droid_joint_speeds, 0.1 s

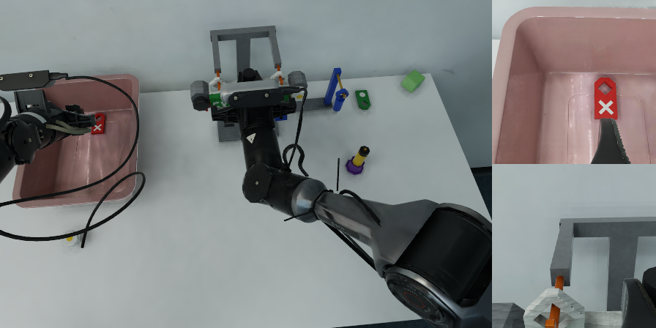R joints 40 121 -75 54 -52 -38, 512 -55 206, 100 0 -7, 0 -100 1, 22. L joints 0 108 -75 0 15 -1, 516 293 148, 71 -1 -70, -1 -100 -1, 40. Camera 95 1 703, 45 -5 -89, -12 -99 0

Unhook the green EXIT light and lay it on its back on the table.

[0.00, 0.01, -0.01, -0.01, -0.01, 0.00, 1.00, 0.00, 0.00, 0.00, 0.00, 0.00, 0.00, 0.59]
